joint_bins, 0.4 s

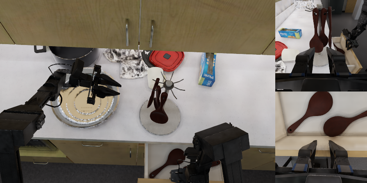R joints 22 48 56 10 -26 12, 216 -217 -48, 21 0 -98, 0 -100 0, 29. L joints -1 40 -5 -79 84 127, 474 81 243, -5 -98 -20, -100 5 1, 29. Camera 59 4 1021, 47 0 -88, 4 -100 2

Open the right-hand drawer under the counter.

146 138 145 126 106 150 118 128 128 128 128 128 128 113
